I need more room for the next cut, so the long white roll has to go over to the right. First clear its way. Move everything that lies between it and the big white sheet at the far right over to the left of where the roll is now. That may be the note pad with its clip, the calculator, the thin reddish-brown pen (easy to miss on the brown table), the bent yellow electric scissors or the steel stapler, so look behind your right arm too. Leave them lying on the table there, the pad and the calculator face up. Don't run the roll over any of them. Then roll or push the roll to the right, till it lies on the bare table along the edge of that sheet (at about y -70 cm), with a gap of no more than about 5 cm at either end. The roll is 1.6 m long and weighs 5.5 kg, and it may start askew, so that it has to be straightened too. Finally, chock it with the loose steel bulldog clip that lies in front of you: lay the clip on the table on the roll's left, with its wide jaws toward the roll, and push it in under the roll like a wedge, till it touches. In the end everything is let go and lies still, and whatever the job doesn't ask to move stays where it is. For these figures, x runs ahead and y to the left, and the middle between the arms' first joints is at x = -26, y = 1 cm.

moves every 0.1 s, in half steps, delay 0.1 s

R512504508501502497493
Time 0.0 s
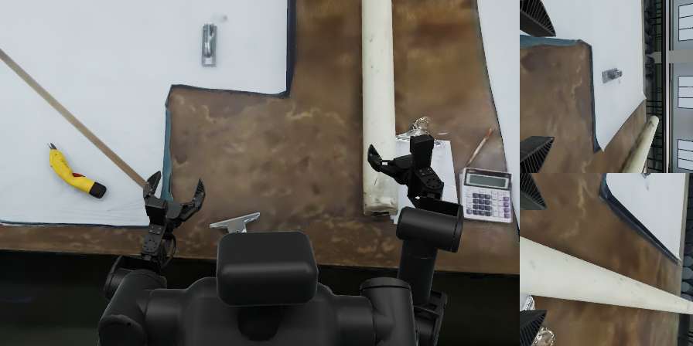C572 R589774361483556581598499521108e585767239 L448778341519529594598501480109e423750197

R522508514500504496493
R539516524501506493482
R550516532502508490485
R567526540498512490476
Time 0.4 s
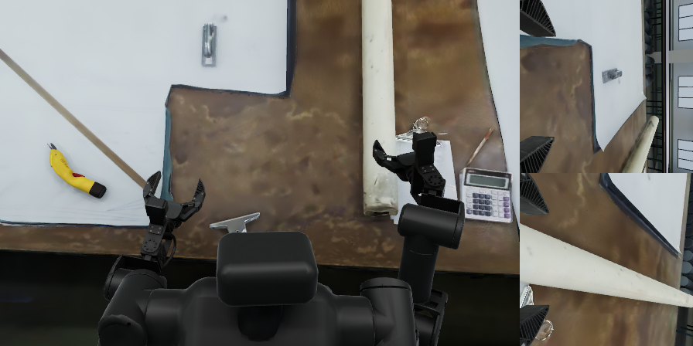C572 R597777365489556582598494517093e586766242 L448778341519529594598501480109e423750197

R573530550494514492482
R585538556481520502482
R588544558472524511489
R582534559470526516494
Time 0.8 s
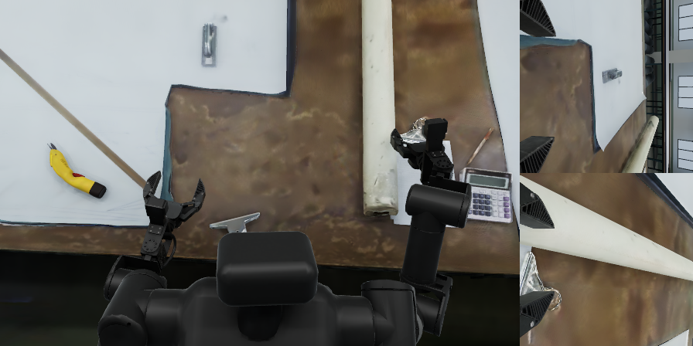C572 R613786374499567575600496504071e590762254 L448778341519529594598501480109e423750197

R571530553469524519500
R549528544474522510500
R533530533480520500500
R508530523486512498500
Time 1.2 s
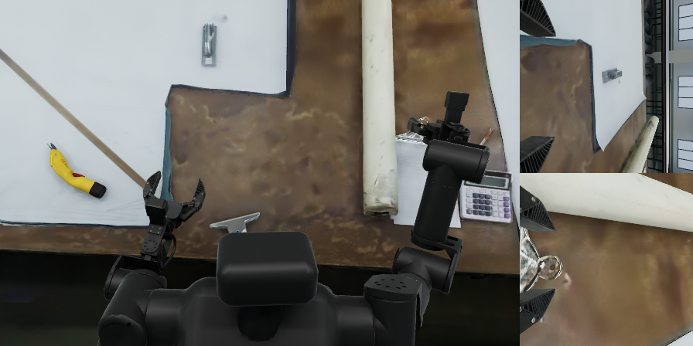C572 R625794382506580560599502487070e592754273 L448778341519529594598501480109e423750197

R498524514491508495500
R497510508497504497500
R493504503
hold
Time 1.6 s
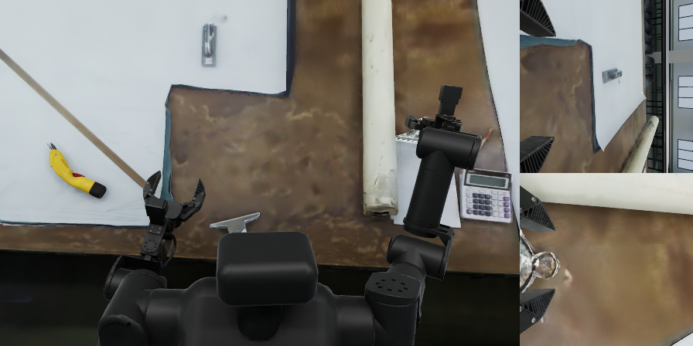C572 R624797384509582557599500484070e590753279 L448778341519529594598501480109e423750197

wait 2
R501504502
R502510504
R502512505
R500514504
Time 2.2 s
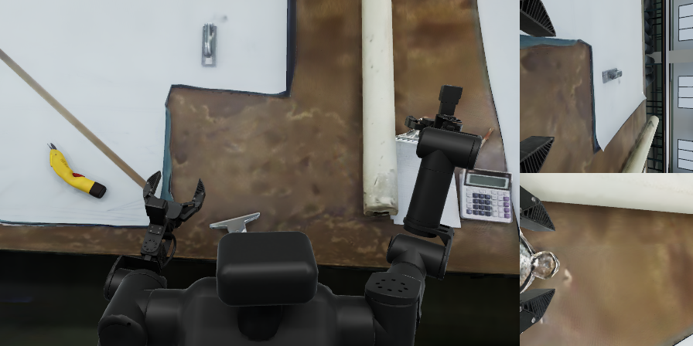C572 R625798384509582557599500484070e589753279 L448778341519529594598501480109e423750197

R500514504
R500514504
R502514504
R502514504
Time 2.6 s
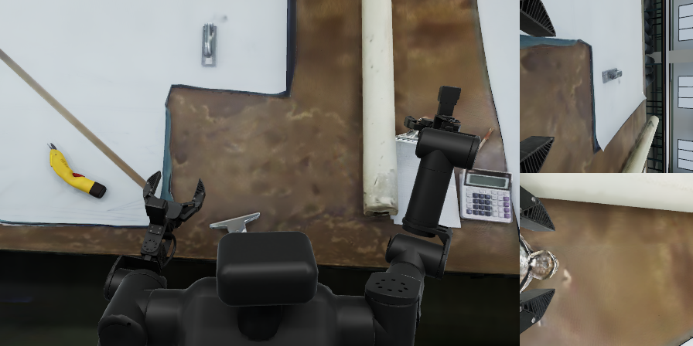C572 R625801385509582557599500484070e589753279 L448778341519529594598501480109e423750197

R502512504
R500512504
R501514506
R501512506
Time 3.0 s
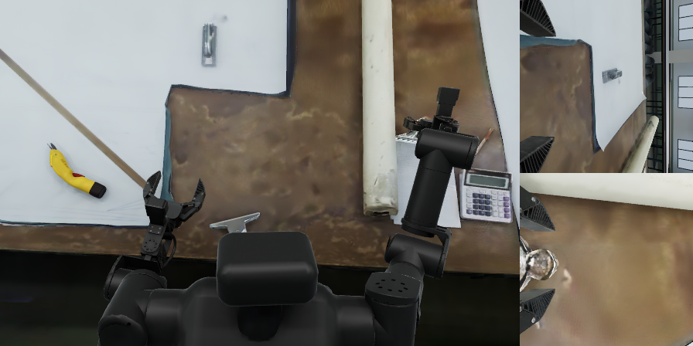C572 R625803386509582557599500484070e588753279 L448778341519529594598501480109e423750197

R502512504
R502512505
R502514504
R500514504
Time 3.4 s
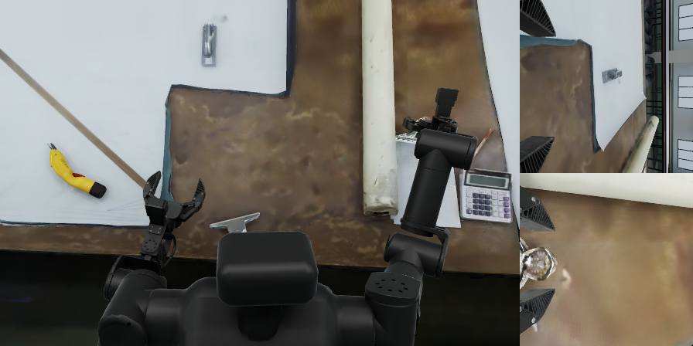C572 R626806386509582557599500484070e588753280 L448778341519529594598501480109e423750197

R500514504
R502510504
R501504502500502500460
R501500502500502500460
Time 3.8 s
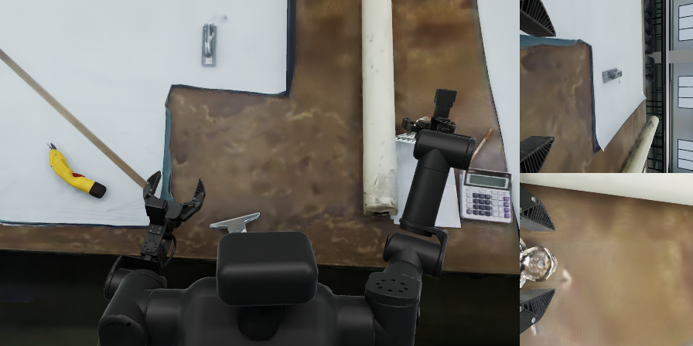C572 R626808387509582557599500484062e588753280 L448778341519529594598501480109e423750197

R499500503500500500460
R500500500500500500460
R500502500500500500462
R500500500500500500462
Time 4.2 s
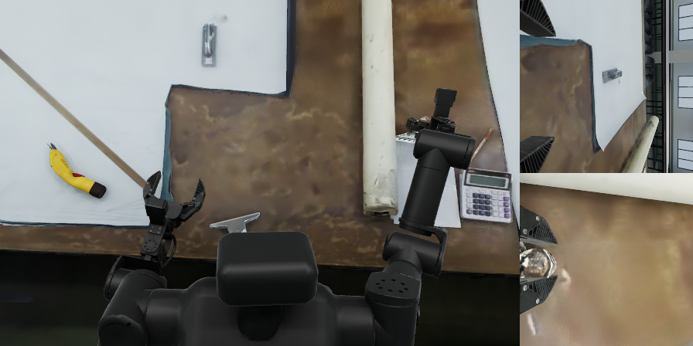C572 R626808387509582557599500483038e587753280 L448778341519529594598501480109e423750197

R505484498504500498462
R509468496505500498490
R516442491514500496490
R519422489520500495490
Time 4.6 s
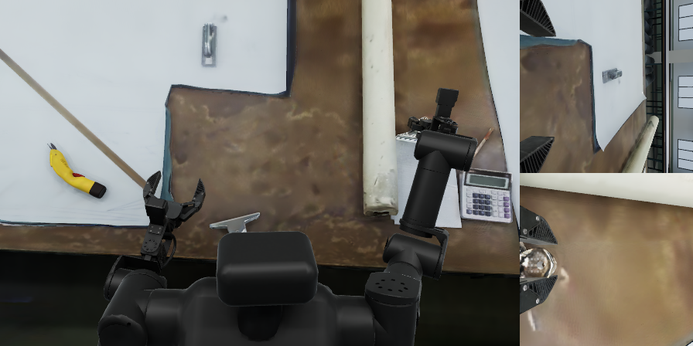C572 R627802387510579560599500484038e588755277 L448778341519529594598501480109e423750197

R513400481528500494490
R506386475533500491490
R500380467536500492490
R495384465536500492490
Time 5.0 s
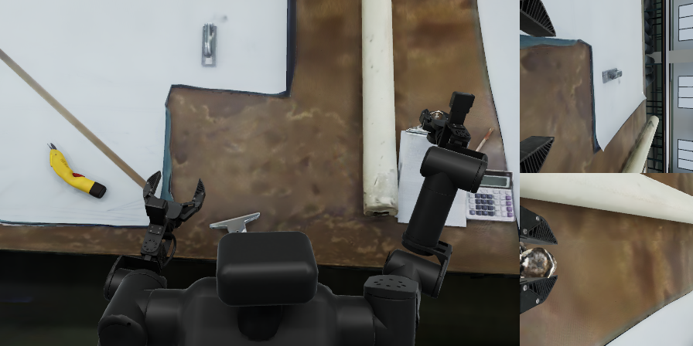C572 R628780382513564576599499484038e587760267 L448778341519529594598501480109e423750197

R495382460538498491490
R489384457537496494490
R491386451536498492490
R488386450536498492490
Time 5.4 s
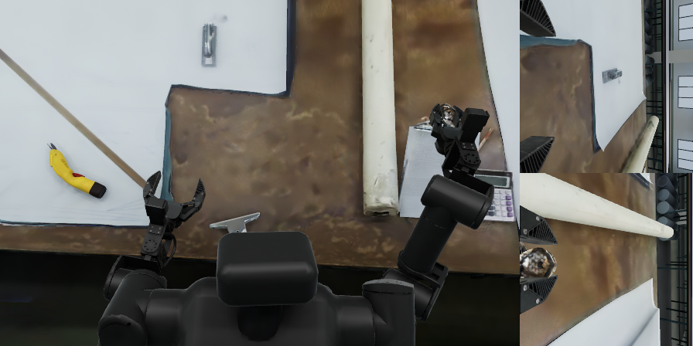C572 R626756375515541590599497485038e583765256 L448778341519529594598501480109e423750197

R485388448535498495490
R486388445535498495490e478514453
R484386446534498493490e483510459
R492388444530502493490
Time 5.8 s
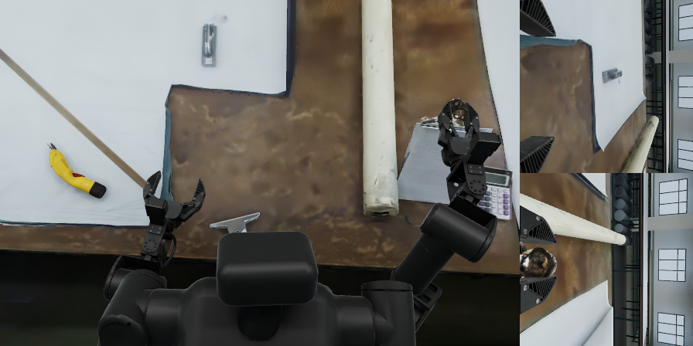C572 R623733365514517598599497487038e578769250 L448778341519529594598501480109e423750197

R490384454526502495490
R491378462523502494490
R486372474521498493490e537484538
R479370479518494492490e556472551
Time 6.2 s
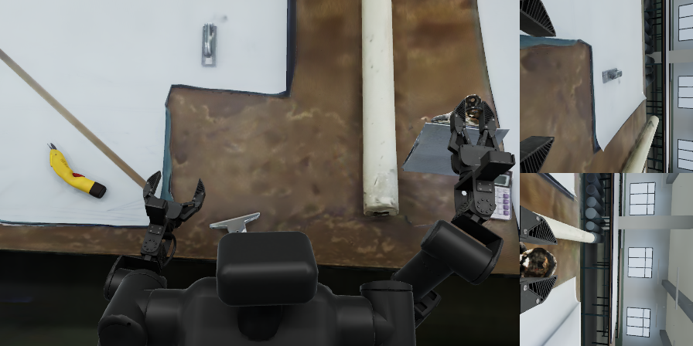C572 R620711358513502599599496487038e579768251 L448778341519529594598501480109e423750197

R448396488512476492490
R416424499507456497490
R404462507502448499490
R408482511500446500490
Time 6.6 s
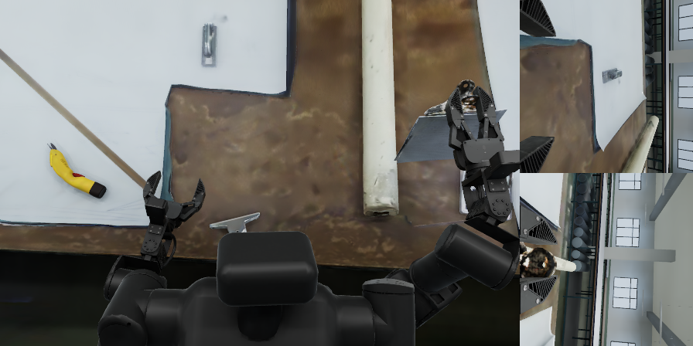C572 R604697357486497599599494514038e588763258 L448778341519529594598501480109e423750197

R406496515499444503490
R404498516496446502490
R404506516496444502490e540476501
R406508515497444499490e542474501
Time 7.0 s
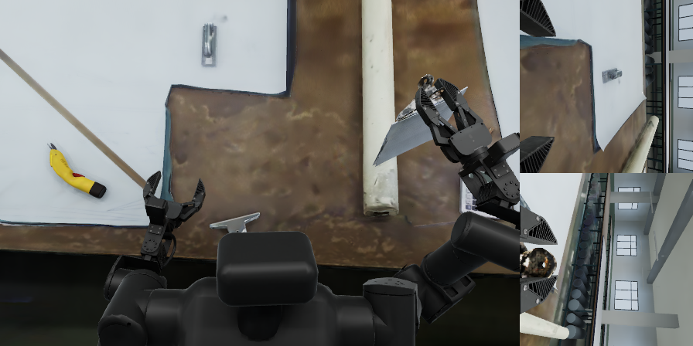C572 R583696359447497585585496552038e594759260 L448778341519529594598501480109e423750197

R418524513495444498490
R417528512495442498490
R424532513497444497490
R426536512497444497490
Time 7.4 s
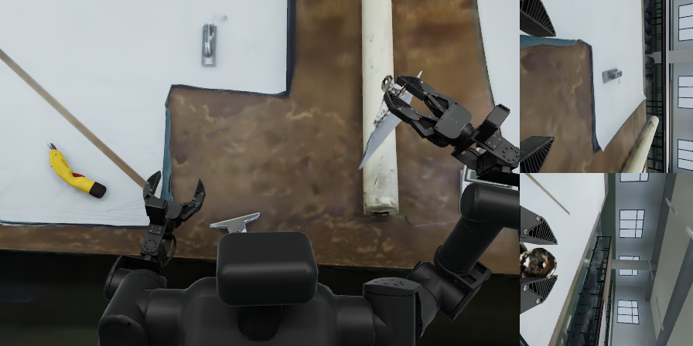C572 R566701361418500557557496582038e601753263 L448778341519529594598501480109e423750197

R430542510496444495490
R432544509495444494490
R430548510495444494490
R428548511495444494490
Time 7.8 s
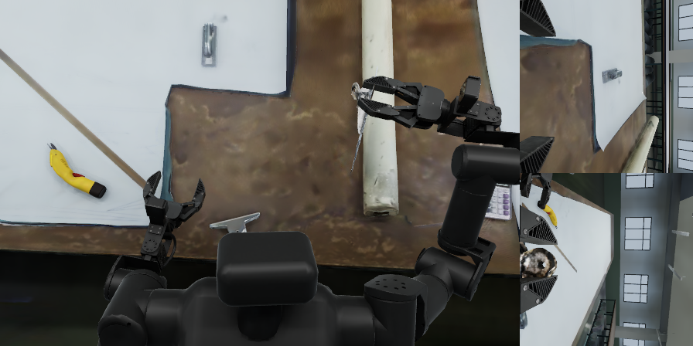C572 R552710362402505520520498598038e603746273 L448778341519529594598501480109e423750197

R426550507494456492490
R424550506495468489490
R426550501496482486490e497482523
R427552498495492485490e505488506
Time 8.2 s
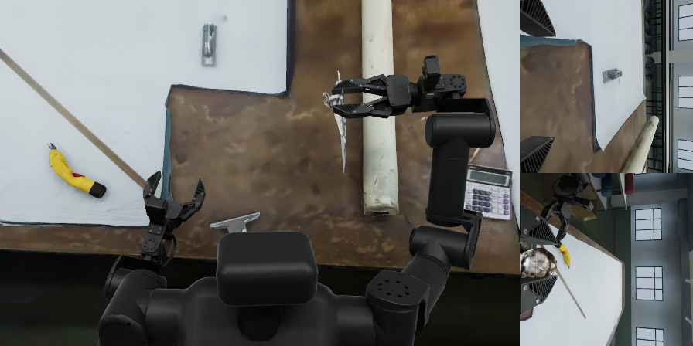C572 R537721363401512496496501600038e600742283 L448778341519529594598501480109e423750197

R431554494496496482490
R424550493500496485490
R420540493505496487490
R417538492505498487490
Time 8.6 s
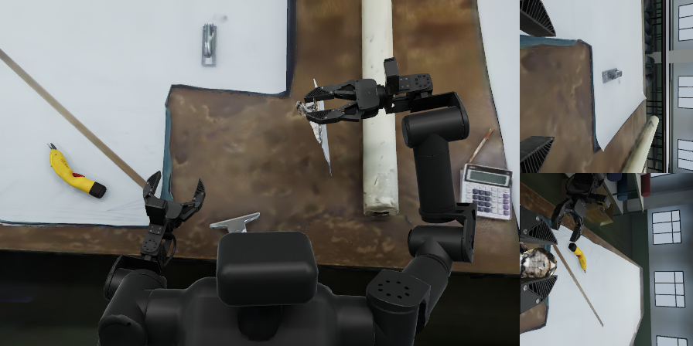C572 R523731363403523495495502600038e598742284 L448778341519529594598501480109e423750197

R416538490507498486490e484508507
R416538490508496488490e481506511
R417548492506496484490
R414552491505498482490
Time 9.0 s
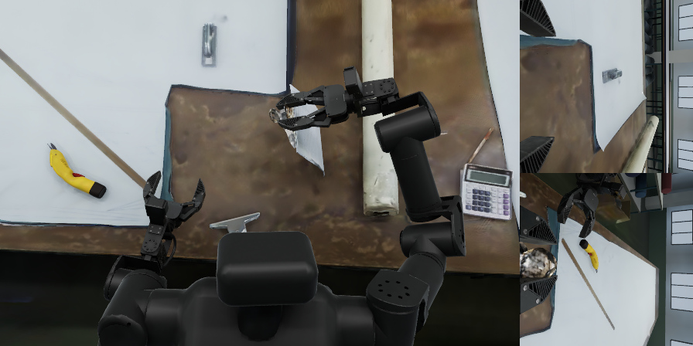C572 R507740362406533495494498600038e594743286 L448778341519529594598501480109e423750197

R416554490504498480490
R420558488503498479490
R425564490501498478490
R428568491499496478490
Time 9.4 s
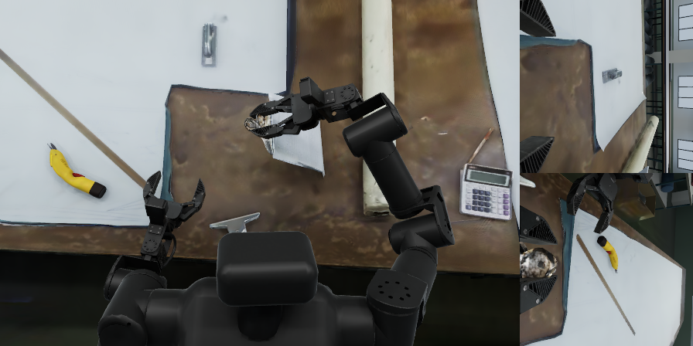C572 R492752361412547496494497600038e588744290 L448778341519529594598501480109e423750197

R436576494496498478490
R440580494496498478490
R447582494496498478490
R449584495496498478490
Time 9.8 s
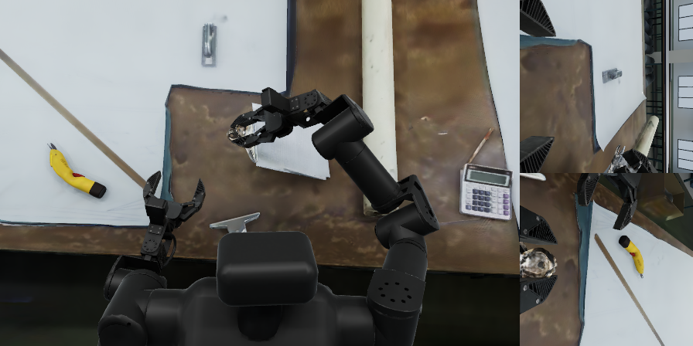C572 R480769360421561494493500600038e580744294 L448778341519529594598501480109e423750197

R454588497498500477490
R458590495501502478490
R464592494503502477490
R469592494503502477490
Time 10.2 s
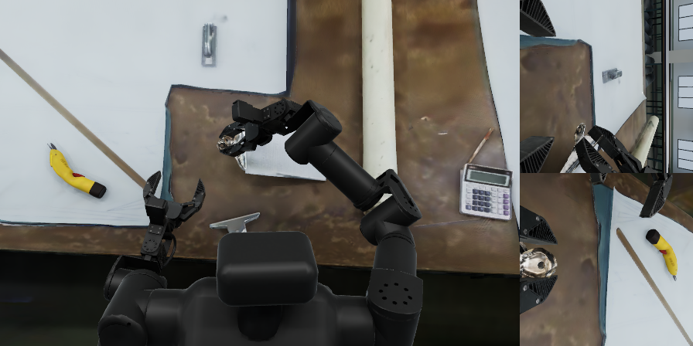C572 R473787360432573496495501600038e571745297 L448778341519529594598501480109e423750197

R476584496502500479490
R482576495501500482490
R490556498501500488490
R493542499501500493490
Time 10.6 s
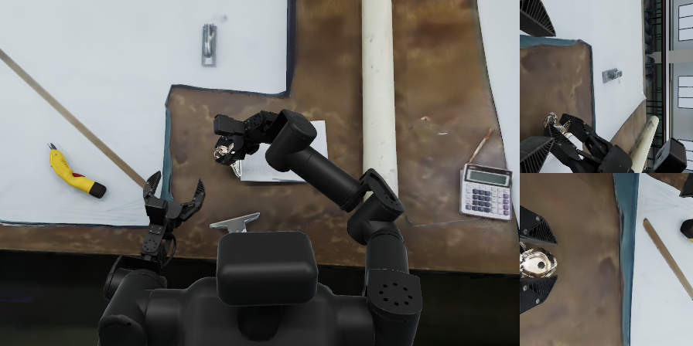C572 R469802359441581497495500600038e565745298 L448778341519529594598501480109e423750197

R497530499e497492508
R497526497e502490508
R503512503501498497522
R504504505501500497522
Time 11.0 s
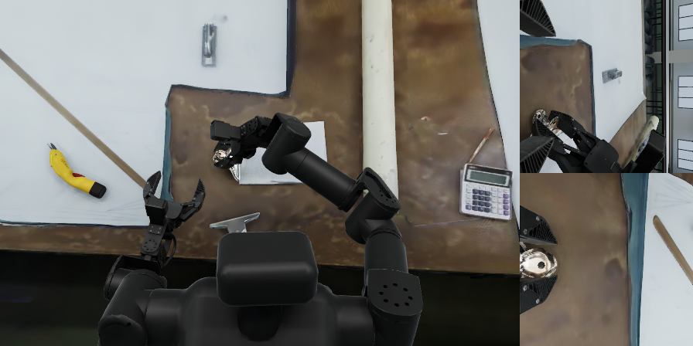C572 R469807359442582497495500600039e563745298 L448778341519529594598501480109e423750197

R501498502500500500520
R500500500500500500509
hold
hold
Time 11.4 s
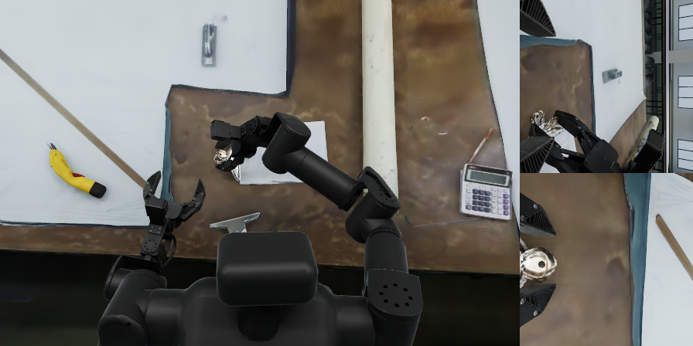C572 R469807359443582497495500600059e564744299 L448778341519529594598501480109e423750197

hold
R504484500
R511468499
R523442503
R533426505502500499500
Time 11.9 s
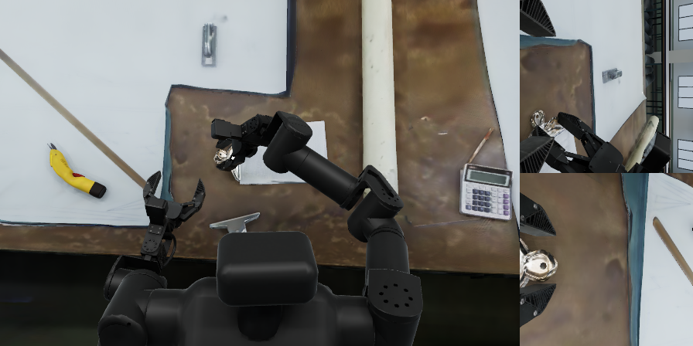C572 R471802359443582497495501600059e567742299 L448778341519529594598501480109e423750197

R568424509508496494500
R596432509513492490500
R628454512517492484495
R639468507518490481495
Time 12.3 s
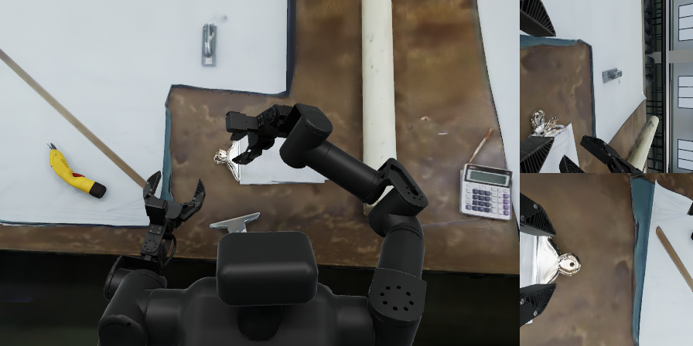C572 R488789360448586500490494599058e581736299 L448778341519529594598501480109e423750197

R647476503518488481493
R646476506519488480495
R647478505519490478494
R645478504517488479500
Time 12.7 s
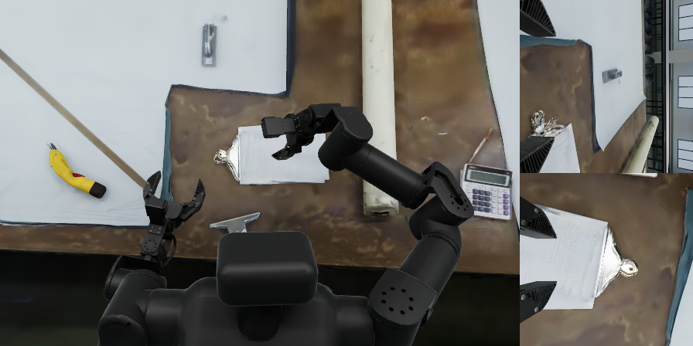C572 R517784361460591508480483596051e600728292 L448778341519529594598501480109e423750197

R645476504518488481494
R647476505518490481500
R647476503517490479494
R647474505517490479500
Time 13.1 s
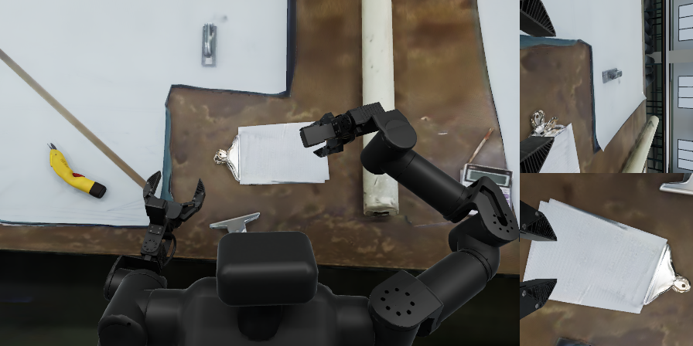C572 R546780361472595516468475592045e616719281 L448778341519529594598501480109e423750197

R647476505518490481494
R648478507519490480500
R652486505516490477495
R650492502513490476500e527474444
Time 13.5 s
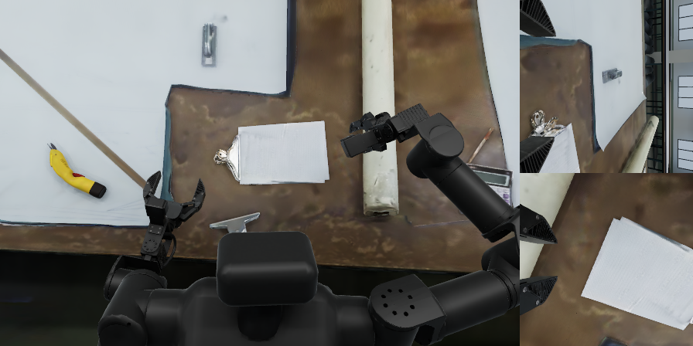C572 R574775362484595526456469584040e625710268 L448778341519529594598501480109e423750197

R651500503512490474500e520480451
R650508502510490473500
R648518501506490471500
R648520502506490471500
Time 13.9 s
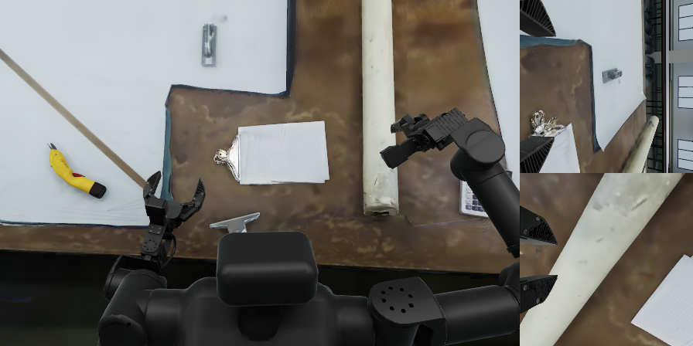C572 R604776363500594533443472577038e628706260 L448778341519529594598501480109e423750197

R645528500506490469500
R647532499505492467500
R641536499503490468500
R641536499503490468500
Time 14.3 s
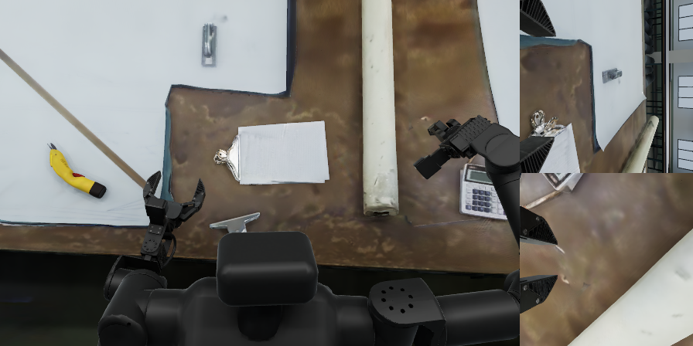C572 R633782364518591538431484571038e629705258 L448778341519529594598501480109e423750197

R641536499503490468500
R636536499504490470500
R620546502502492475500
R603554503499492483500
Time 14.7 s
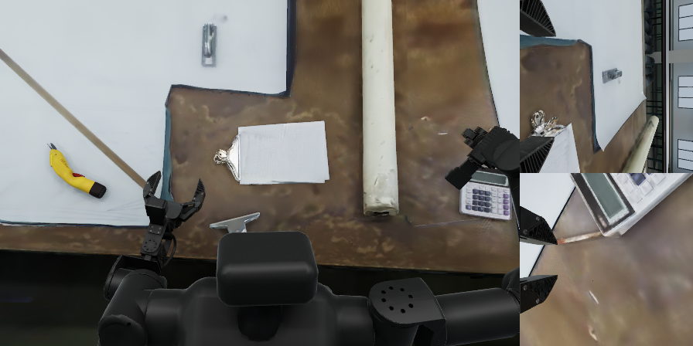C572 R661789365535583543424498565038e628707261 L448778341519529594598501480109e423750197

R562564507496494495500
R539564508495500502500
R515552513e474536545
R507536510497500503500e478528534
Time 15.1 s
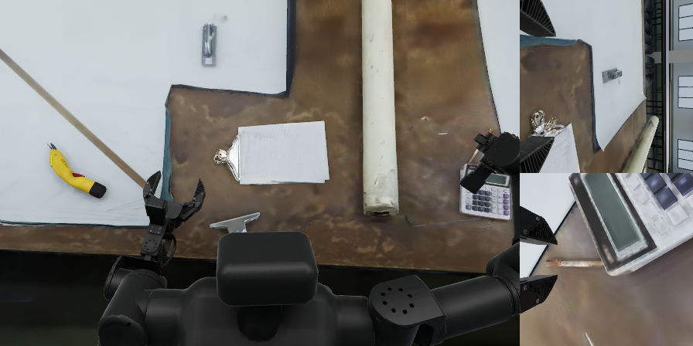C572 R670801367535584542422501563038e625712268 L448778341519529594598501480109e423750197

R500520504
R500506500
hold
hold
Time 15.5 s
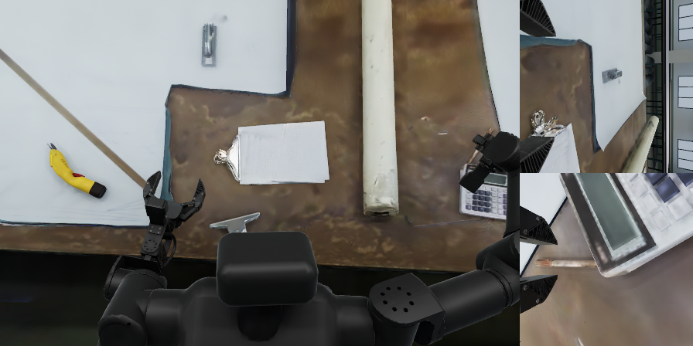C572 R670803367533585541422500563038e622715271 L448778341519529594598501480109e423750197

hold
R501506502
R503512503
R502512504
R502512505
R503512507
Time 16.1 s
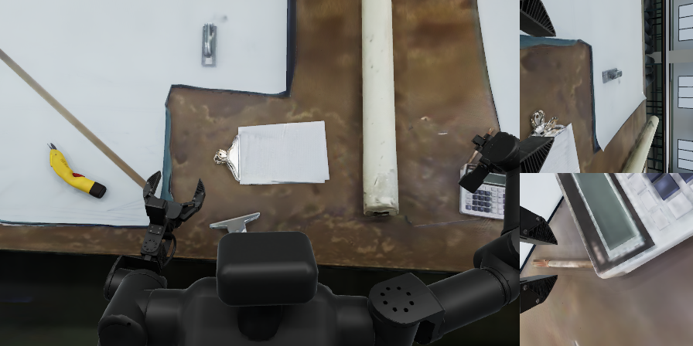C572 R671805368533585541422500563038e622716273 L448778341519529594598501480109e423750197

R502510505
R502510505
R502512505
R500510504
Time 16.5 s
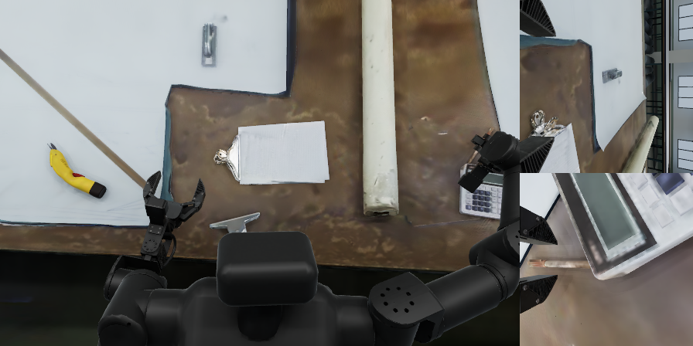C572 R671808368533585541422500563038e620717275 L448778341519529594598501480109e423750197

R500508504
R502506504
R501508502
R501506502
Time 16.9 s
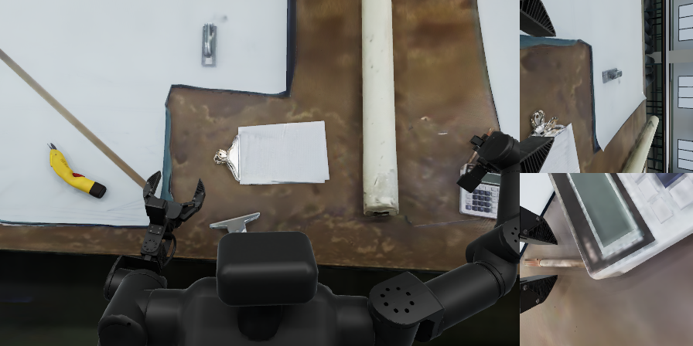C572 R671809369533585541422500563038e619718276 L448778341519529594598501480109e423750197

R500508500
R500508500
R500510500
R500510500
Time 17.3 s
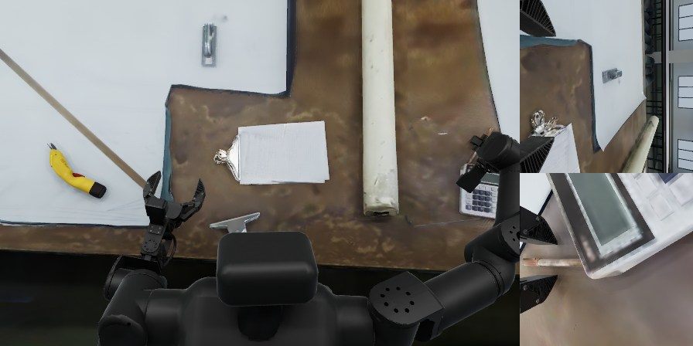C572 R671810369533585541422500563038e619718276 L448778341519529594598501480109e423750197

R499508498
R498506496
R498506496
R500500500
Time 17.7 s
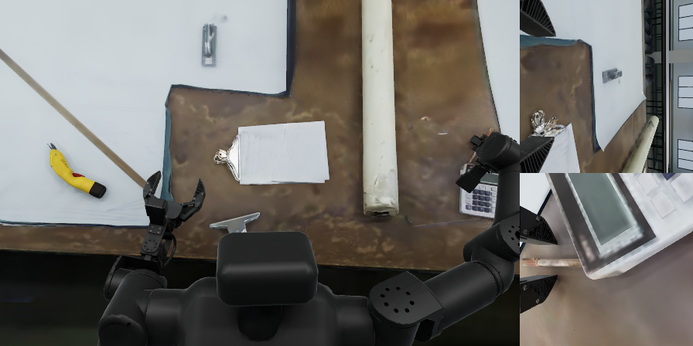C572 R671810369534584542422500563038e618719277 L448778341519529594598501480109e423750197

hold
hold
hold
hold
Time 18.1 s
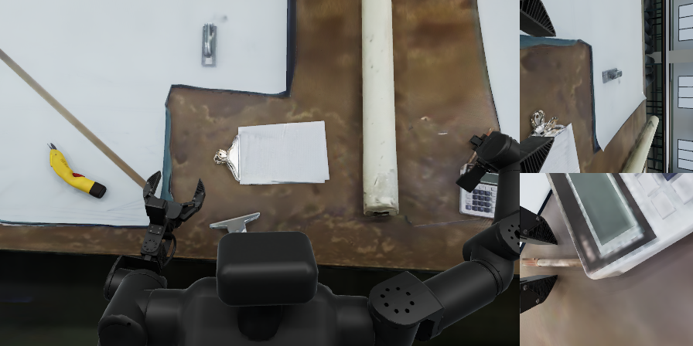C572 R671810369533585541422500563038e618719277 L448778341519529594598501480109e423750197

R500500500
R500500500500500500462
R500498500500500500462
R501500497500500500471
R502502495500500500490
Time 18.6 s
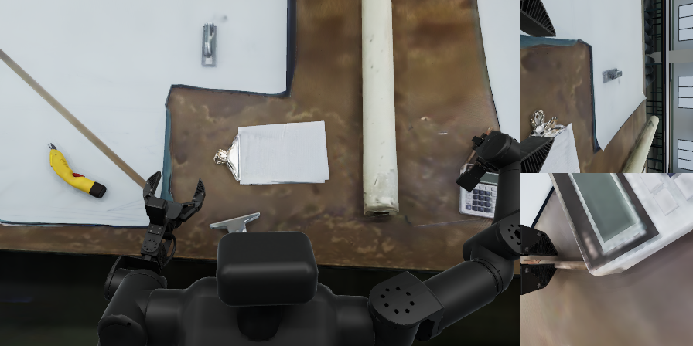C572 R671810370533585542422499563008e618719277 L448778341519529594598501480109e423750197

R503502497500500500493
R503502497500502500493
R503502497500502500493
hold
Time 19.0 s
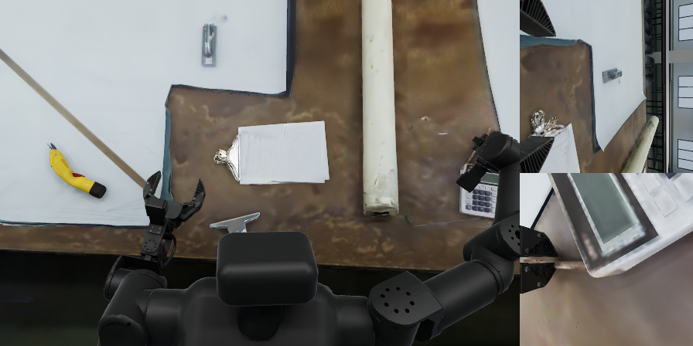C572 R671810370533584542422499563008e619718277 L448778341519529594598501480109e423750197

hold
R500484500
R502468504
R503436512
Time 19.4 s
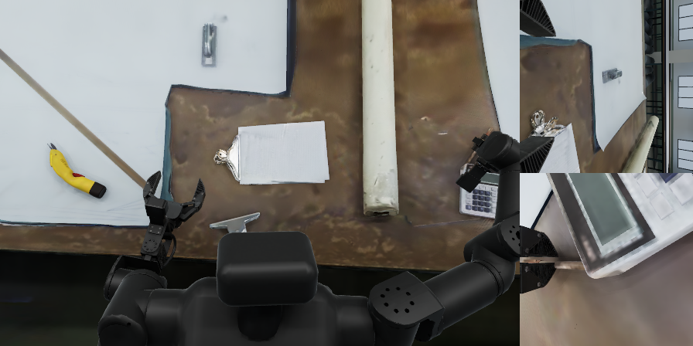C572 R671809369533585540422501563008e619717276 L448778341519529594598501480109e423750197

R501412522503498501493
R465402534505488502493
R431402541505482502493
R390426544504474505493
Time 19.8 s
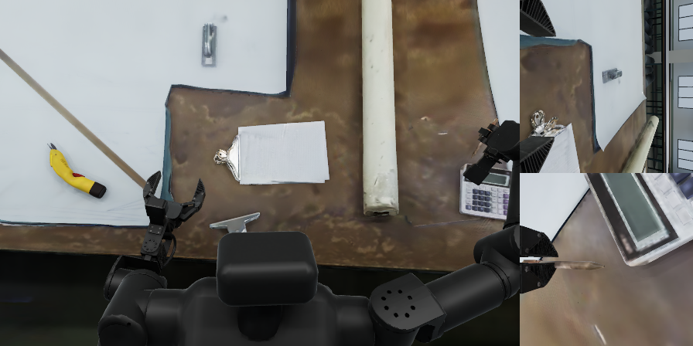C572 R665793373530586542418500558008e622712274 L448778341519529594598501480109e423750197

R371448544505468506493
R361460542505466506493
R364460538505466506493
R363460541505466506493
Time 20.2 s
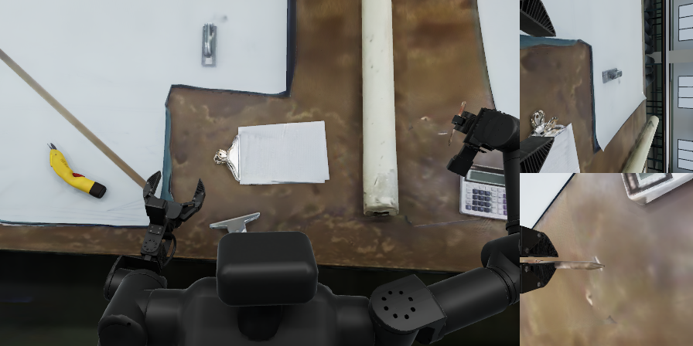C572 R639785380516586549408495538008e623710273 L448778341519529594598501480109e423750197

R359460543506466508493
R354458542506466508493
R358458541505468506493
R355464544506468504493
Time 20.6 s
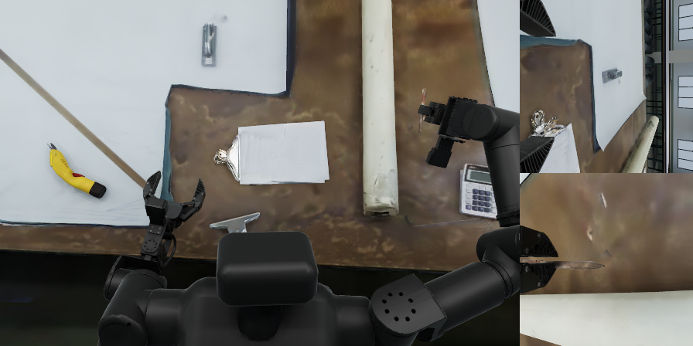C572 R611779387500585552402490516008e620710278 L448778341519529594598501480109e423750197

R353472545506468504493
R353486543504470500493
R354496542505470496493
R354510542507472490493e440524561
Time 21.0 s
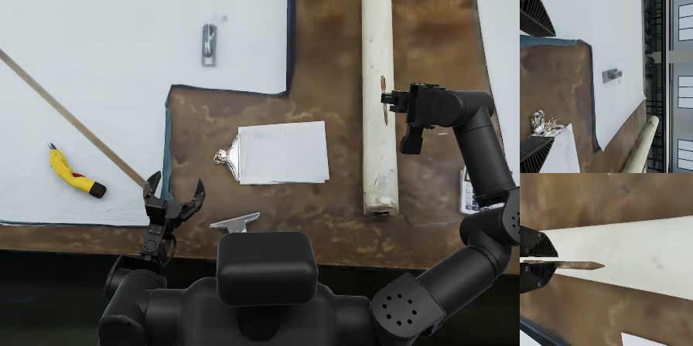C572 R583777395490584553401491495008e612712288 L448778341519529594598501480109e423750197

R358518541506474489493e431526560
R374538533504480489493
R398552527503486492493
R443574515500494496493
